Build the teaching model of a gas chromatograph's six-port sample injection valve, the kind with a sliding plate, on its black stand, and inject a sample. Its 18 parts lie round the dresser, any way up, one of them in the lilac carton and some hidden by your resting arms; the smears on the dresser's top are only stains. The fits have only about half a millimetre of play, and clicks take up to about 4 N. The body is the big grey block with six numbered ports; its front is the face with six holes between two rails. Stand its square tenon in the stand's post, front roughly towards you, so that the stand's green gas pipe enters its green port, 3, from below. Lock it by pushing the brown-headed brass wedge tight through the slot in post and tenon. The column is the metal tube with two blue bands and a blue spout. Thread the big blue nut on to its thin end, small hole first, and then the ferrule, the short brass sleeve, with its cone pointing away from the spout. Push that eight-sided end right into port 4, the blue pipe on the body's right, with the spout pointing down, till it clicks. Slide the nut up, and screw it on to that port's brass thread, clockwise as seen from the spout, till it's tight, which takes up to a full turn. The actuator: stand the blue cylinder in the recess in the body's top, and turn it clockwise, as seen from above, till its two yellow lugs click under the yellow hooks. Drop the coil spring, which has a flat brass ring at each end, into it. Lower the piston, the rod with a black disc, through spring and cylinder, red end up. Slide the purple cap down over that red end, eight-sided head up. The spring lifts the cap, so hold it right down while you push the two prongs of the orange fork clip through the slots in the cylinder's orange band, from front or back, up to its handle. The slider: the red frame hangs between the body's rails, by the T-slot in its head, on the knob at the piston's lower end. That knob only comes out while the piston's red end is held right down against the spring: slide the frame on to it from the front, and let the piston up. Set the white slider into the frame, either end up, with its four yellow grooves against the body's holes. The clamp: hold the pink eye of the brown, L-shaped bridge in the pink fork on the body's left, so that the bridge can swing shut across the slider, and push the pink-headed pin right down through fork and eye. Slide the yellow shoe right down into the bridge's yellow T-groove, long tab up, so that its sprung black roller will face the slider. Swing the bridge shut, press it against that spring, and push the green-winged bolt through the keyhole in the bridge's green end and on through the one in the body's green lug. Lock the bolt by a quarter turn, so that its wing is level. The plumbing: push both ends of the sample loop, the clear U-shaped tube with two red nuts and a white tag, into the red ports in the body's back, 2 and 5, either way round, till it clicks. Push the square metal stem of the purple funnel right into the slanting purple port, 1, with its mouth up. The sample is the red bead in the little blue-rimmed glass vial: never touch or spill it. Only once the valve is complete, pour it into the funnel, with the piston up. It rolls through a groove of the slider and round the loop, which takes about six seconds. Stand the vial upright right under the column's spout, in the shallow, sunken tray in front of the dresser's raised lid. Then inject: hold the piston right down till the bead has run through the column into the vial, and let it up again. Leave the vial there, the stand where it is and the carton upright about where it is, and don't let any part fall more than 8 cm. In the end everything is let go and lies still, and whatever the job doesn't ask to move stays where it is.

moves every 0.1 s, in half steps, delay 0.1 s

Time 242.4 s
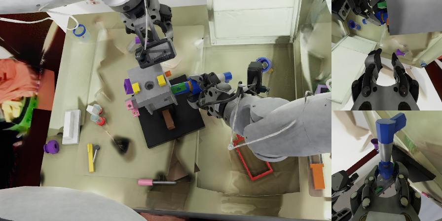C566 R470693338438546563495578438039e549598280 L458665352516599500403515482025e404560303

R500502497498500499464
R500502497500500500464
R500502497500500500464
hold
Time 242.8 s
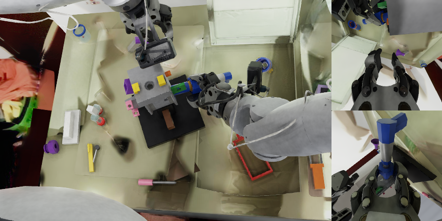C566 R470693338438546563495578438038e549598280 L458665352516599500403515482025e404560303

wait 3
R500502497485494497490
R500504497471490492490
R500502497468490489490
R500502497471490489490
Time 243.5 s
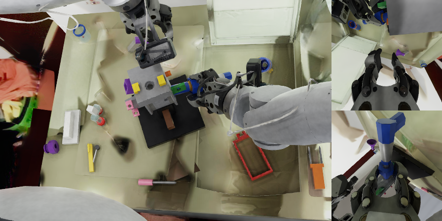C566 R470694337437556554501570428038e549594280 L458665352516599500403515482025e404560303

R500502497471490489490
R500502497469490488490
R500502497468490489490
R500500497470490491490
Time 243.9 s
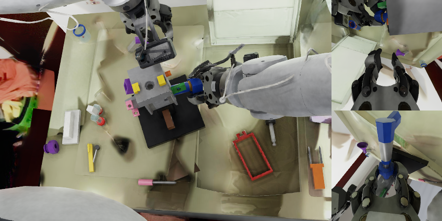C566 R470694337439571535511551415038e546588283 L458665352516599500403515482025e404560303

R500502497471490489490
R500502497471490489490
R500502497469490488490e470502518
R500502497469490488490e464508519
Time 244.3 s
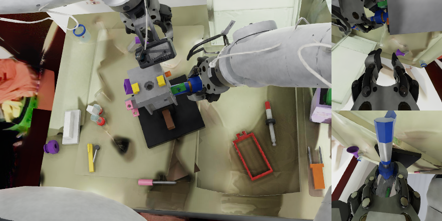C566 R470694336443581514520530407038e540585287 L458665352516599500403515482025e404560303

R500502500470490491490
R500502500470490491490
R500502500471490489490
R498502499471490489490
